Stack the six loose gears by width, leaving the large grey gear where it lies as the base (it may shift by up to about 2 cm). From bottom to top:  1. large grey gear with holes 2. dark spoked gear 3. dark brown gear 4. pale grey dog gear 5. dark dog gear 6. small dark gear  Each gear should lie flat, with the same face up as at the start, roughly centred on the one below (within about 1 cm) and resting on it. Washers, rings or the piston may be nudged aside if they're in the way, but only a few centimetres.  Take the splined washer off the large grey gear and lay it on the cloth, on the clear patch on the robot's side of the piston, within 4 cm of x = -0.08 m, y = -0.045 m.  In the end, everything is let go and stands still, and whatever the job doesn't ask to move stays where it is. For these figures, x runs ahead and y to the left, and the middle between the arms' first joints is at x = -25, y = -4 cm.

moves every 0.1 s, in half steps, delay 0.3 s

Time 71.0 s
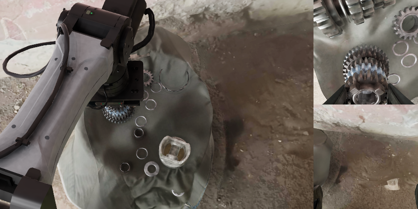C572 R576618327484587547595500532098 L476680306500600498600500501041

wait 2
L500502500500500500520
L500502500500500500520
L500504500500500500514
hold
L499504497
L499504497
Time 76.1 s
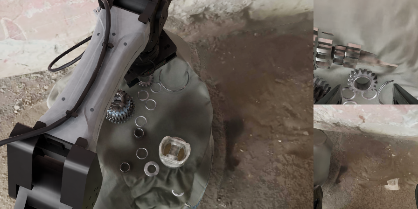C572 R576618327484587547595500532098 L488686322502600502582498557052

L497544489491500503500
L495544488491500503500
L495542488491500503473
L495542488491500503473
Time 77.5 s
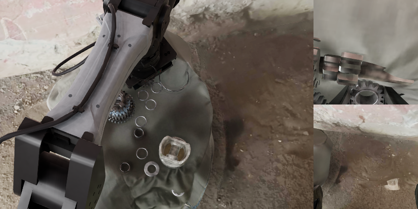C572 R576618327484587547595500532098 L488690321501600499582500557034

L430414412502500501490
L419454411504500499490
L437496448506500500490
L467518491509500499490
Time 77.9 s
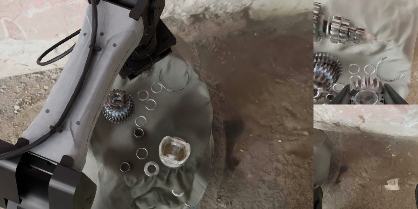C572 R576618327484587547595500532098 L486670317503600505582495557034

L493518521511502497490
L499510516507504498490
L498500512507502498490
L498498508
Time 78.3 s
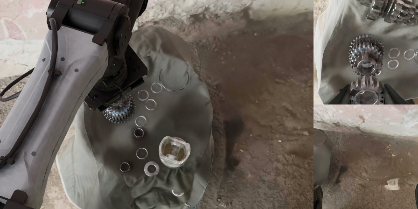C572 R576618327484587547595500532098 L476669305501600501581499559034

L496498507
L494498504
L495498503
L496498501
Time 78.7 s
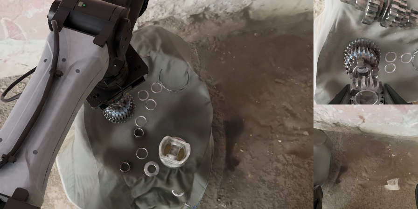C572 R576618327484587547595500532098 L477670307502600503581497558034

L496500501
L495498503
L495498503
L495498503
L495498503
L495498503
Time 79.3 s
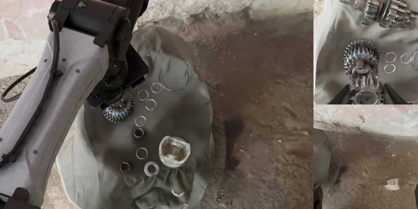C572 R576618327484587547595500532098 L477671307502600503581496558034

L495498503
L495498503
L496498501
L498496499
L497494501
L497492501
L497492501
L497492501
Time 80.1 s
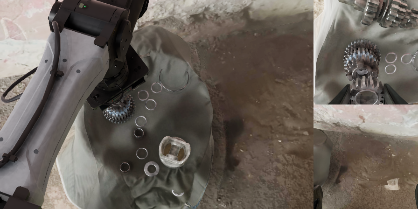C572 R576618327484587547595500532098 L477671307502600503582497557034

L497492501
L497492501
L497492501
L496498501500500500490
L494504500497500501490
L494504500
L496510499
L497516497495500503490
L497520497495500503490
L499524497493500502490
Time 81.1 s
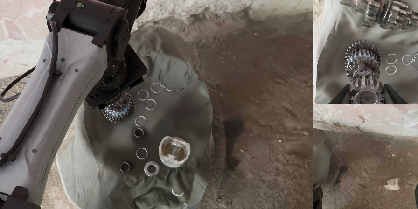C572 R576618327484587547595500532098 L476671307502600503582496557034

L497530497491500503490
L497532497491500503490
L497538495491500503490
L497538495488500505490
L497536495490500505490
L497540495488500505490
L499538497491500503490
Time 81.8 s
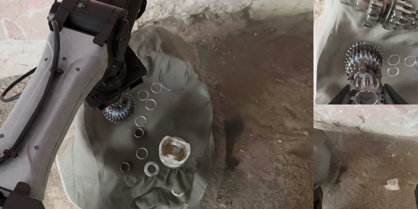C572 R576618327484587547595500532098 L476673307502600502582498557034

L499534496491500503490
L499536496491500503490
L497538495488500505490
L497538495488500505490
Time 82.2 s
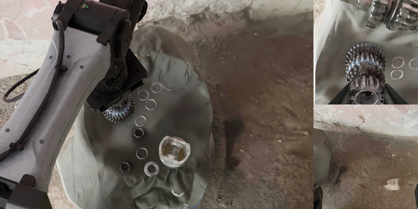C572 R576618327484587547595500532098 L476676307501600499582500557034

L497540495488500505490
L497544495488500505490
L500500500500500500490
hold
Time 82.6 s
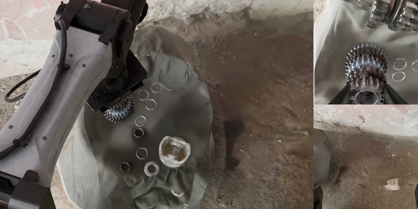C572 R576618327484587547595500532098 L476677307500600498582501557034

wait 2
L499502497498500499521
L499502497498500499521
L501502498498500499514
hold
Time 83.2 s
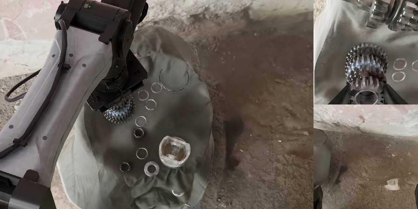C572 R576618327484587547595500532098 L476677307500600498582501557037

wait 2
L502478501505500497500
L503454503512500495500
L492426498514500496500
L482402492514500496500
L446400472511500497500
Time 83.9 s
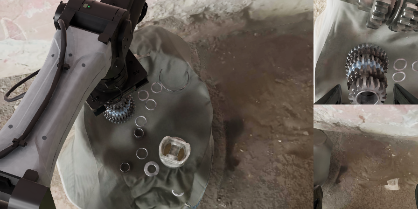C572 R576618327484587547595500532098 L476677307500600498582501557054

L413406457509500499500
L385430440506500502500
L375452430503502503500
L394474438503504503500
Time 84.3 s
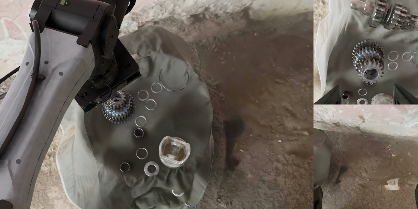C572 R576618327484587547595500532098 L472664306503600506582495557054

L413486451503506503500
L444492471503508503500
L464496486503508503500
L484498497504508501500
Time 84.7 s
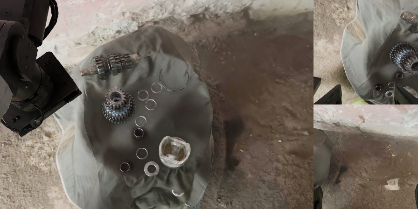C572 R576618327484587547595500532098 L451656295502600508580494560054

L493498502504506501500
L497496503
L499494504
L499494504
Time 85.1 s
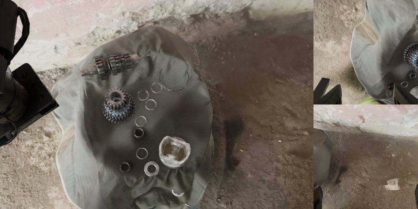C572 R576618327484587547595500532098 L446655292501600507581495558054

L499494502
L499496502
hold
hold
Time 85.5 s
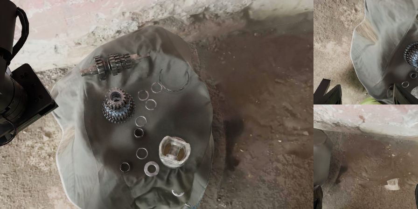C572 R576618327484587547595500532098 L445655292501600508582494557054

hold
hold
hold
hold
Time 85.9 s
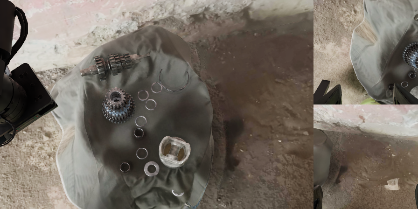C572 R576618327484587547595500532098 L445655292501600509582494557054

hold
hold
hold
hold
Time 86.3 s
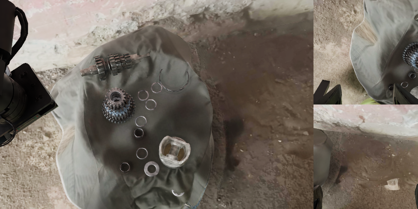C572 R576618327484587547595500532098 L445655292501600509582494557054

hold
hold
hold
hold
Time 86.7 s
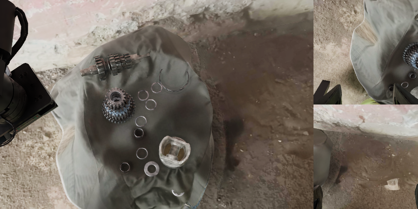C572 R576618327484587547595500532098 L445655292501600509582494557054

done
